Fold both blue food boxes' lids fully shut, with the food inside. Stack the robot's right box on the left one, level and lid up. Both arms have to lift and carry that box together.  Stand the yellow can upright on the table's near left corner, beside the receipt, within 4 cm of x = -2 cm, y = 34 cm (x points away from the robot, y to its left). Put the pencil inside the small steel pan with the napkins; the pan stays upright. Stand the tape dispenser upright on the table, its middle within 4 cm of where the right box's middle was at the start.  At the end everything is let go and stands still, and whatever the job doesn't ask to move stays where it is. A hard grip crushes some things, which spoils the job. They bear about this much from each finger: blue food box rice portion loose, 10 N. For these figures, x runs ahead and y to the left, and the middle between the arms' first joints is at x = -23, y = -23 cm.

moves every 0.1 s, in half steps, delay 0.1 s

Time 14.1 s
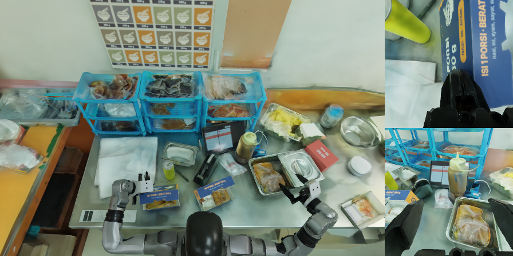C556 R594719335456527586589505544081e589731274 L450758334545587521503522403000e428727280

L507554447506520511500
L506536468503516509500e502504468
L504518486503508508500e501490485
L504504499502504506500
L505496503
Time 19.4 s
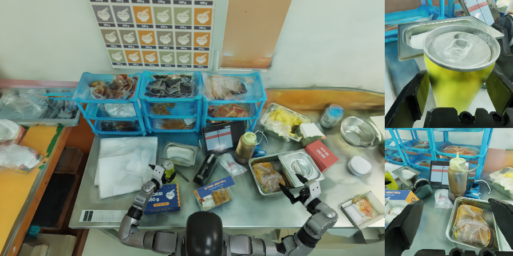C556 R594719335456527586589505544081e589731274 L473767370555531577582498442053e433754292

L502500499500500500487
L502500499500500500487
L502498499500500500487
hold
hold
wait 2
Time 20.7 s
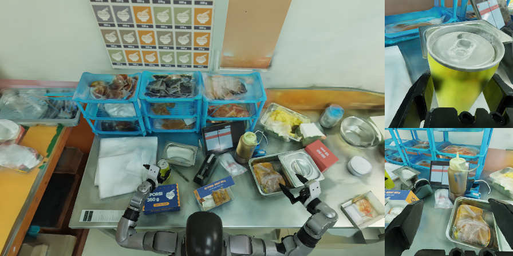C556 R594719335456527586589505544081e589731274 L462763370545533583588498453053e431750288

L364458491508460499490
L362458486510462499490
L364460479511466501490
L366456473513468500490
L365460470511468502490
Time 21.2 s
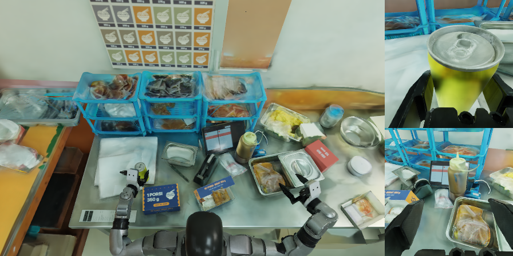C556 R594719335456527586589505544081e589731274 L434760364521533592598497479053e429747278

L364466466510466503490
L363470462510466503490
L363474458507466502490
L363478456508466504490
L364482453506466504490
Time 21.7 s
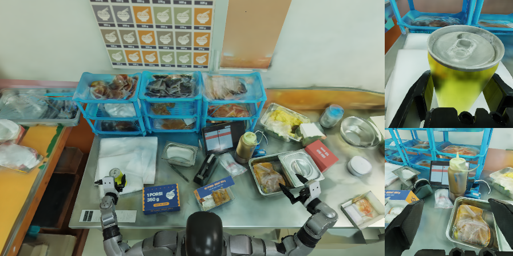C556 R594719335456527586589505544081e589731274 L406758355498532595600496503053e429746273

L368484452504464505490
L366490448502462506490
L373498448502456506490
L377504449502450506490
L401520457500452506490
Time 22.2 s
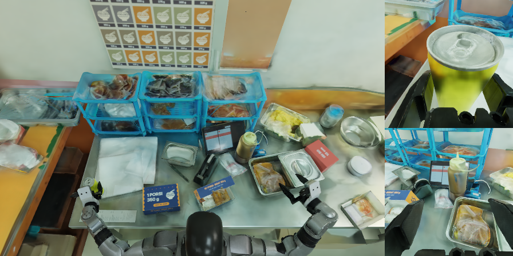C556 R594719335456527586589505544081e589731274 L379759345470531590594496533053e429745275

L420534464497454505490
L454538477496470506490
L476538485495482504490
L489520493496494506490
L493502498497498505490
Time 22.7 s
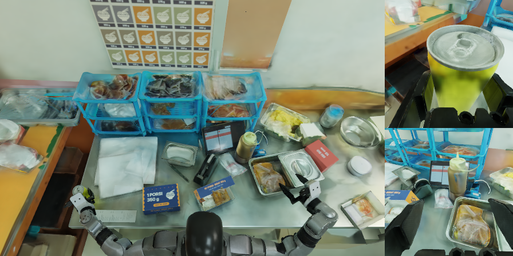C556 R594719335456527586589505544081e589731274 L369767340451531582585496552053e429748277

L495502497
L497500497
hold
L499500496495500504490
L499500498
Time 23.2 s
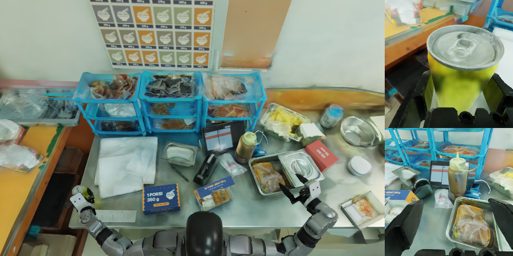C556 R594719335456527586589505544081e589731274 L369767340451531581585497553053e429748277

hold
hold
hold
L498500501500500500529
L498500501500500500529
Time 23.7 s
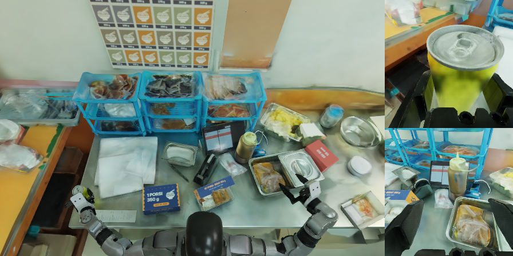C556 R594719335456527586589505544081e589731274 L369767340450531581585499553059e429748277

L500500500500500500521
hold
hold
hold
hold
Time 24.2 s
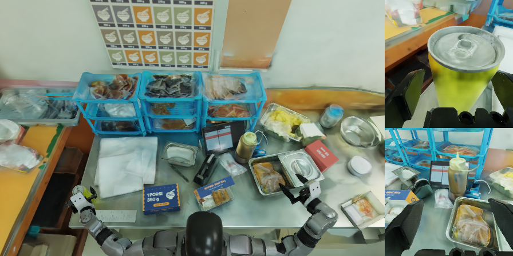C556 R594719335456527586589505544081e589731274 L369767340450532581585499553079e430748274

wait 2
L511494477
L525488456
L542474437
L550460435506502500500
L535462459508502499500
L516470486506500500500
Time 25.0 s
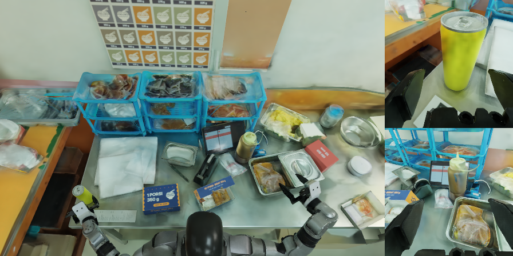C556 R594719335456527586589505544081e589731274 L376764327451533580585500552079e432748263

L503484501
L499496496
L498498494
L498498494
L498498494
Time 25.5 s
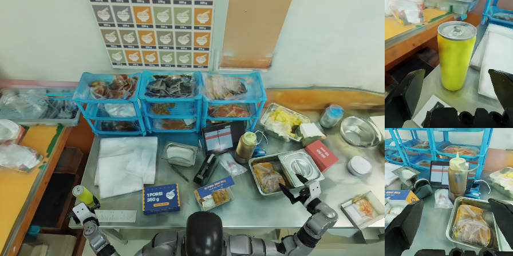C556 R594719335456527586589505544081e589731274 L377762328451531581585499552079e433748260

L499500496
hold
hold
hold
R494510506499494498460 L515496501497518499460
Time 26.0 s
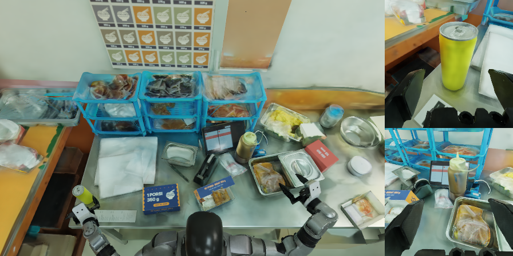C556 R594719335456527586589505544081e589732274 L376762327450532581585499553079e433747260

R485522511499488498460 L530492502492536496460
R475536519497482497460 L548486505487556494460
R467542522497478497460 L558480508487566494460
R461548522496476495463e499510496 L573484505489570493465
R459554522498476494479e498510494 L585490501489570493482
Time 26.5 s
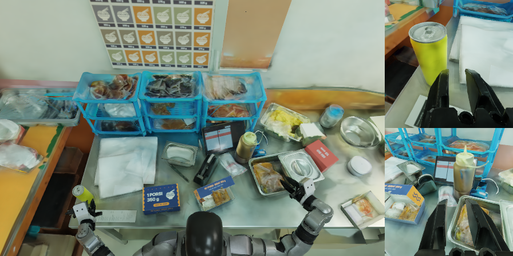C556 R590726339448531580584504554003e589734275 L387760328486539591599497517001e431741260

R452554520499476496500 L605494498493570492500
R450548521501476496500 L618496498496570493500
R451554517499478496500 L632504496500568494500
R451556517498480494500 L639508493501568496500
R450556515499480496500 L649516490503564495500
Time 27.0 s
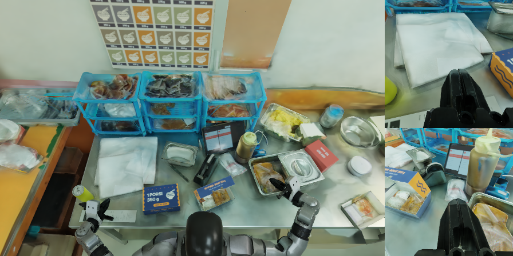C556 R581739343437535569575504566000e589739275 L413759328534540585594492466000e432739258

R450554515498480494500 L653518490503564497500
R452556514498482494500e497514503 L655520490506558500500
R453556512498482494500e497512505 L655522490509556501500
R451554510499482496500 L653524490510552503500
R449550511499482496500 L654524492510552505500
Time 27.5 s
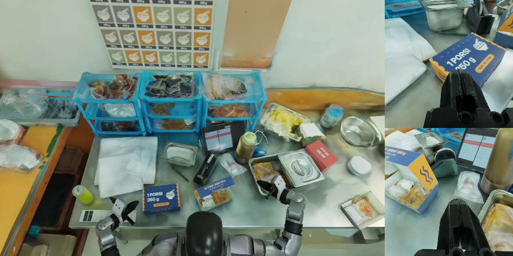C556 R571752345430539559566504575000e587743277 L445762326567536565571495430000e434743255

R449554511496482495500 L654526492513550508500e506536511
R451554510496482495500 L653528490514548510500e503538520
R450554508496480495500 L651534491516546516500
R449554507496480493500 L651538491514546523500
R451550504496480493500 L640538497518546530500
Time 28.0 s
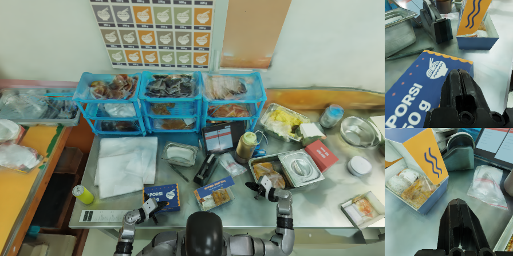C556 R560764347423544547554505584000e586748281 L478766326582537543542512410000e434749263

R454548503494480494500 L628538499519546536500
R458540501494478494500 L596536503519540544500
R462536500494478494500 L570536506519534549500
R477522499494486496500 L534532499509520533500
R487508500497494499500 L511526494499508517500
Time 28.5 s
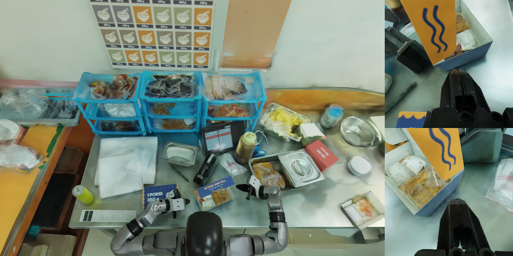C556 R552773347420550533542508590000e584751286 L498770329579555527507537407000e429748282

R496496501 L499520492493500504500
R497494503 L499508498
R497492503 L500504500
R497492503
R497492503
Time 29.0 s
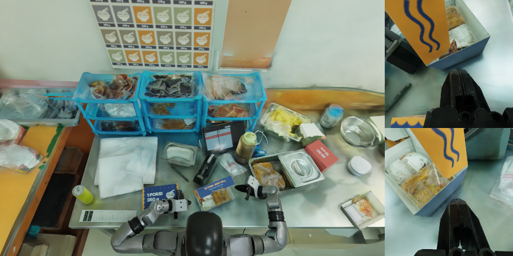C556 R551774347420550533542508590000e583751286 L498772328578557526506534406000e429747285

R497494503
R499496503
hold
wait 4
R494506500501498502500 L509508501492498501500
R489514499499496503500 L518516502483496499500
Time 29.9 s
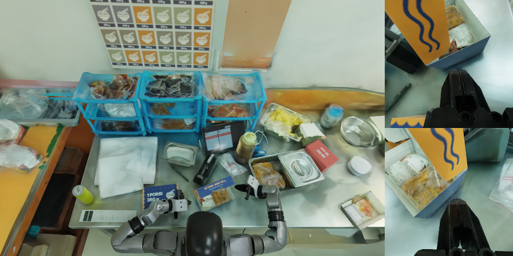C556 R551773347419549533542508591000e583752287 L498772328577558526506534406000e430748286

R482522498497496505500 L528526501474492498500
R480528496495494504500 L530534496466490494500
R476524491495492504500 L530528496471492495500
R475518487495492504500 L528518497477496495500
R471510482496490506500 L527504499488500496500
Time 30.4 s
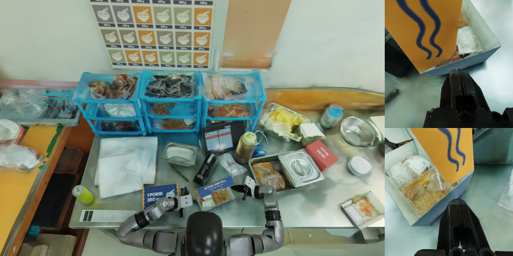C556 R547776347416546529538510592000e582754288 L504776330578560521511519403000e433752294

R466504480496490506500 L525498500496500495500
R475504481495492504500 L519494500
R477502481496490506500 L518490498502502493500e503498508
R478500480496488506500 L516486497503504490500e500496506
R478500480496488506500e504496499 L518484496503504490500
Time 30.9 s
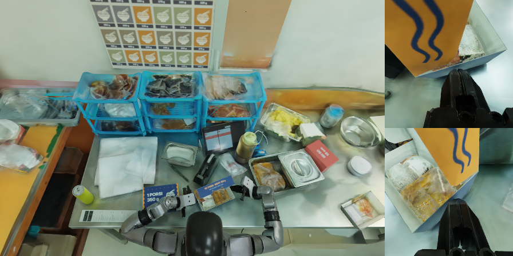C556 R545777347417546531539510591000e581754287 L505778330576562520512516402000e435754297

R478502480496488506500 L516484497503504490500
R477502481496488506500 L516484497503504490500
R477502481496488508500 L516484497503504490500
R477500481496488508500 L516484497503504490500
R477500481496488508500 L516484497503504490500
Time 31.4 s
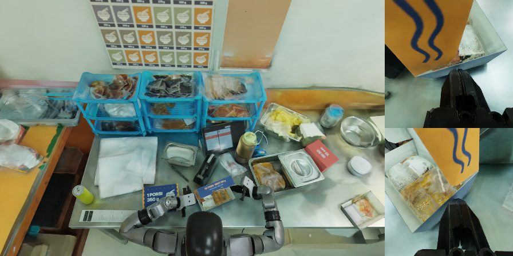C556 R546777347417547531539510591000e582753287 L505778330576562520512516402000e435753297

R477500481496488508500 L518484498503504490500
R475492481496488508500 L518476498503504490500
R475484481498488507500 L521468499505504490500
R473468477499486509500 L523452499506504487500
R472452474501486508500 L526438502508504487500
R472436467501486510500 L524418502509504484500
R468428460499486511500 L520410504509502484500
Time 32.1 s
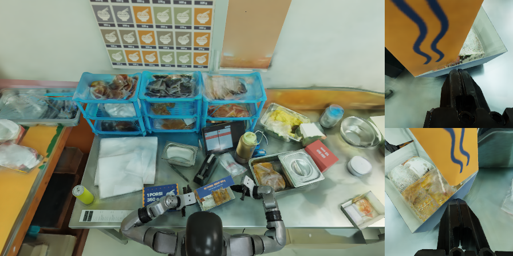C556 R546771346418547532541509591000e583751286 L505774330574564519513514402000e435751299

R454424452498484511500 L506404500509502482500
R442420446498482511500 L496402499509500484500e484454503
R421432442498480513500 L475412502509498484500e471452470
R409446442496482512500 L463422504509496482500
R397466446495484510500 L452436508510494480500
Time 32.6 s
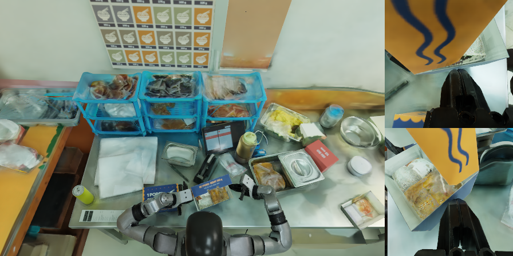C556 R539759342418547534543510590000e586747285 L498763329572566520517511402000e432744298

R390474449496484512500 L444444510515494482500
R408480453498480511500 L461450515520496485500
R408486453496478512500 L455452517523498488500
R400490454493480511500 L448458514521498489500
R411496456491480511500 L455462511520498489500
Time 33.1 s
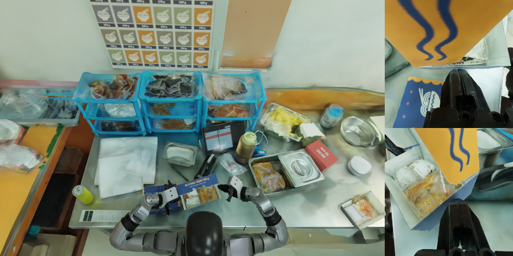C556 R525755341420545539547507588000e583749291 L483761329573564526528507404000e429745285

R408500453489480510500 L451464510520500491500
R402500455489480510500 L446468508519500494500
R409496457491478510500 L453476505515500495500
R409496455491478510500 L451476504514500497500
R400498456489480510500 L443480500511502496500
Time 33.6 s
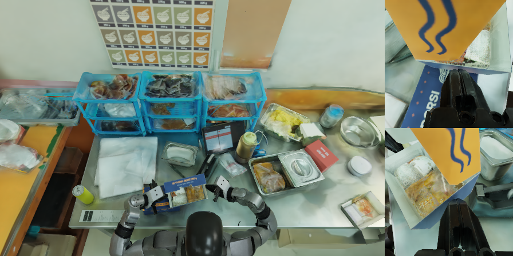C556 R512756341421547540548507587000e576753301 L470758332571561535536511407000e429747276

R410494459489480512500 L453482499509502497500
R408494459489480512500 L452484502509502497500e499486477
R404494465491484510500 L447484499509502497500e495478480
R418488469491484511500 L463484498509504495500
R420488474491488511500 L465476501511506494500
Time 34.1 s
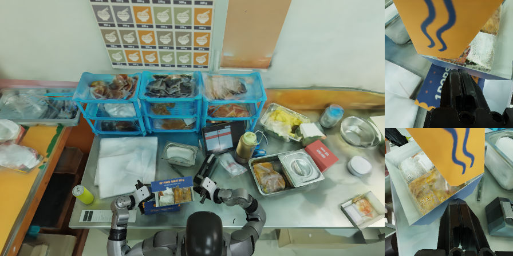C556 R498757339420548538546508588000e567754310 L454759333568561542544513411000e429746272

R416490476491488511500 L463480502509508497500
R421488474493488511500 L468482500508506497500e495474497
R429496471493486511500 L477492499506508500500e494474496
R436500473495486510500 L483494499508508497500
R440498478496488512500 L487490504511508494500
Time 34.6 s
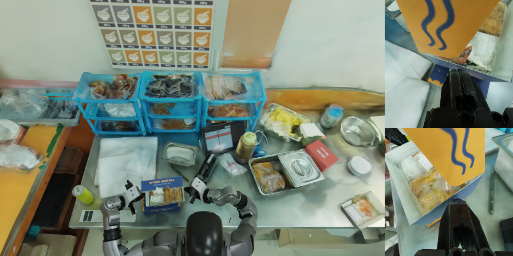C556 R488759339421548537547510588000e559755314 L444760334565561545547514413000e429742270

R449502475498488511500 L499500498507510496500
R457504474498488511500 L507506496505512496500e499484496
R459504474498488511500 L511508496505512496500e498480494
R462496475498488511500 L516498497506512494500
R466492475498488511500 L520492502509510495500
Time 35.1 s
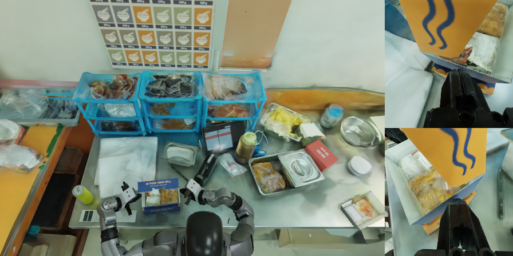C556 R484763340421549537547509588000e556757313 L441764334565561545548514413000e428741270

R468496473496486512500 L523494499507512496500
R469498470496486512500 L523498499505512496500
R468500469495486510500 L524498496505512496500e499486498
R469496466497484510500 L524492496507512496500e499486498
R472494467497484510500 L522490497504512494500
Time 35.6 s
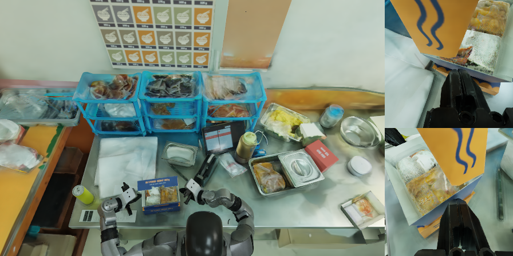C556 R484765341421548539549509587000e556759312 L441766334564561547548516414000e428740270

R474492467497484510500 L522488497504512492500
R474492467494484508500 L521488495504512494500
R474490467494484508500 L521488495503512495500
R473492465494484508500 L521488495503512495500
R473492465494484508500 L521488495503512495500
R473494465494484508500 L521488495503512495500
R473494465494484508500 L521488495503512495500
R473494465494484506500 L521488495503512495500
R473492465496484506500 L521488495503512495500
R473494465496484506500 L521488495503512495500
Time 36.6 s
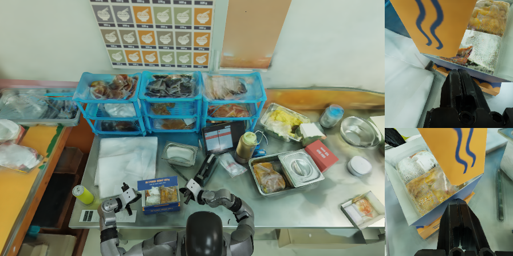C556 R484765341421547539549510587000e556759312 L441766334564561547548515414000e428739269

R480496473497488503500 L516490497503510497500
R488496483498490501500 L513494500501506497500
R501498489500494500500 L502498499500504500500
R514498497499496498500 L494500500500502500500
R528490503 L478496499
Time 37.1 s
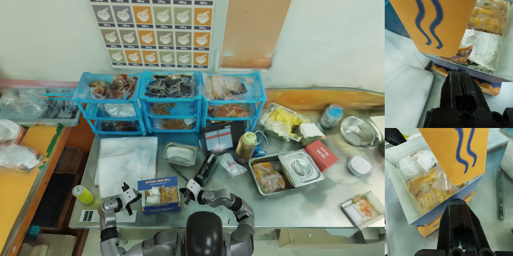C556 R485765340420548537547510588000e558757313 L441766334565561545547515413000e428739270

R542486511502498499500 L465492497e496482508
R530472521506488498500 L461488496e497478510
R515460531510480499500 L463482496
R489446548514474497500 L477482499
R475440557514472497500 L485486501
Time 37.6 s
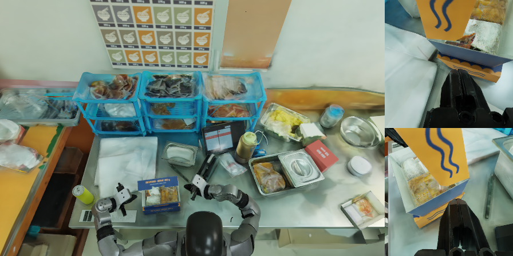C556 R489757345417547531537505593000e561749316 L434765333564562545546515413000e428736272

R457438555516470497500 L496492499
R453444548513470496500 L498492501e499480498
R443452536517464494500 L501492502e499478498
R438460529519460494500 L501490504
R446482508519462494500 L499490504506498498500
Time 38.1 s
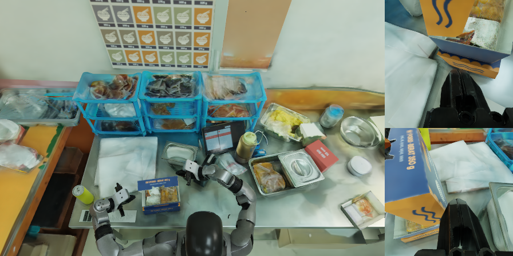C556 R477742353411544512510493599000e554736324 L434764333565561544546515412000e427734273

R458498489519466494500
R480514460514476491500
R495520441509482490500
R507532426508482485500 Le501482502
R510540425505480484500 Le501480502
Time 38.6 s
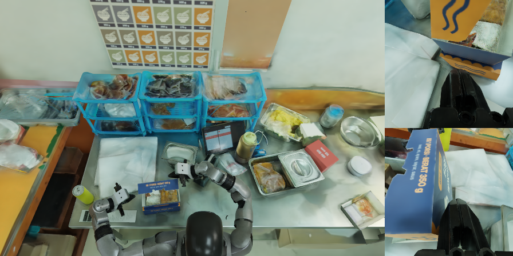C556 R473744345412548499490485598000e550733325 L433764333565561545547515413000e427734272

R509550434504480482500
R510558442504482482500
R507542466504490488500
R504520488504496492500 L499506498
R501506502 L499504498
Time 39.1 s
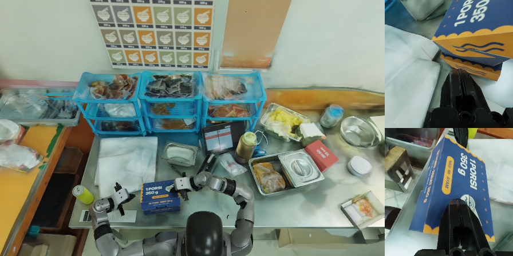C556 R474752334418556489477485596000e552735325 L434764333565561546546516413000e427732273

R502504506
R502504506
R500502506
R499502504
hold
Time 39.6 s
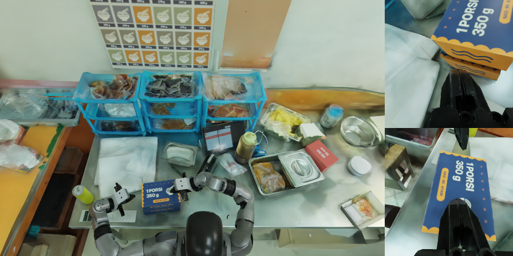C556 R475752334418557490478484596000e552734325 L434764333565561545546516413000e427732273

hold
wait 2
R515504518511496488540 L495492497500500500540
R531510534519490475540 L489486493500500500540
R552516554528486459540 L482476489500498500540
R565522567534484451540 L477470489503496501530
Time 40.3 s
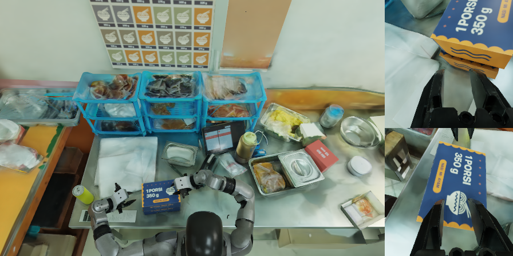C556 R478753338427568492470478593043e552729325 L432762332565562545546515413043e427731272

R578522573535484446539 L468472488506488504517
R584522575534482444525 L461474490511482507507
R593520574533482442509 L454480490512478511500e506488473
R597518575533482440500 L455480492513476513500e506486473
R598514572530482439500 L467482496511482509500
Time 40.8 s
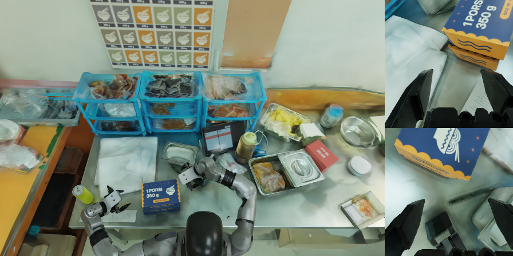C556 R495757353461592505446473580081e550719325 L424759329555563554556521420059e428730269

R598510570528480440500 L480480503515488506500
R593506563526478439500 L490490501508496504500
R587504557526478439500 L495498497
R578502550526476439500 L497500497
R570500546523476437500
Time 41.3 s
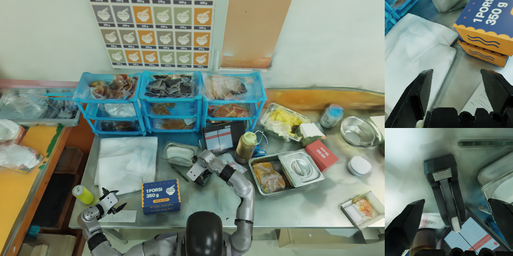C556 R513757366501598521424487564081e546715325 L422756330551561561559527424059e428729267

R546500531513484458500e478484497 L497500497e502490499
R527500516507494478500e488486496 Le502488499
R517500507
R509504501 L501494504
R509500501
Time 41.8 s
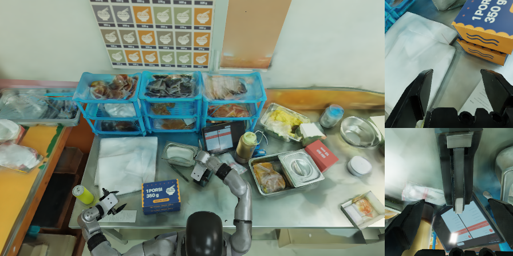C556 R518758369517594528417498556081e543713324 L422756329551561561559527424059e429728266

R507498502
R505498503
hold
hold
hold
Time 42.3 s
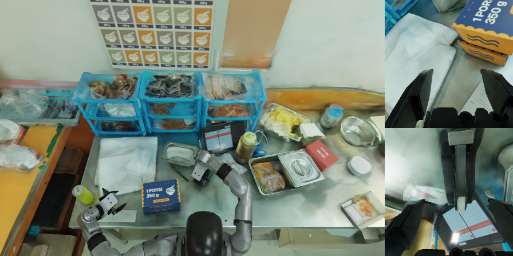C556 R519757369517594528418498557081e544713324 L421756329551561561559527424059e429728266

hold
R503516508499496503500
R503534514498494507500
R505554520497492510500
R506562523497492510500
R506560523498492507500
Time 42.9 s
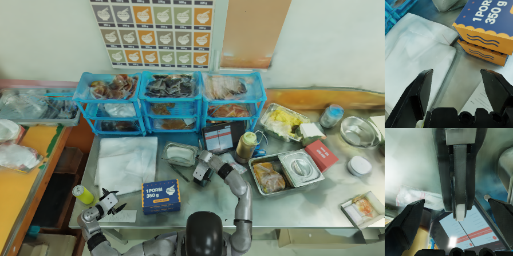C556 R519765372510596527416494554081e544717325 L421756329551561561559527424059e429728266

R505556521499494504500
R506552517
R507550515
R508532510
R506516504
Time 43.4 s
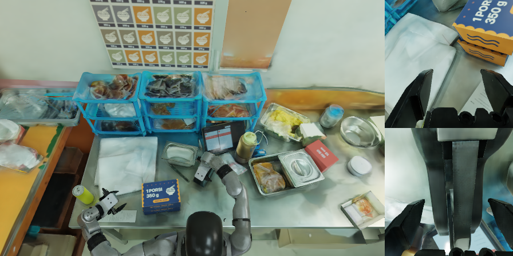C556 R520775376507596526415492552081e541723326 L421756329551561561559527424059e429728266

R504504501
R501506497
R501506497
R501506497
R501504497
hold
